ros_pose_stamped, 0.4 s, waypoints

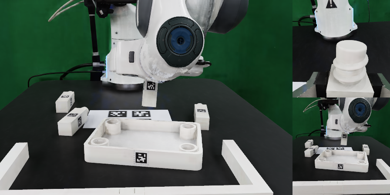R 319 35 127, -95 0 -33, 2 100 -7, 30. Camera 1014 -67 261, -95 12 -28, 12 99 1
pose: {position: {x: 0.3191, y: 0.0346, z: 0.1271}, orientation: {x: -0.027, y: -0.814, z: 0.022, w: 0.580}}
gripper: {position: 0.0301}

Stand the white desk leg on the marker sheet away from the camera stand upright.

pose: {position: {x: 0.3497, y: 0.0236, z: 0.1169}, orientation: {x: -0.012, y: -0.730, z: -0.013, w: 0.683}}
gripper: {position: 0.0000}
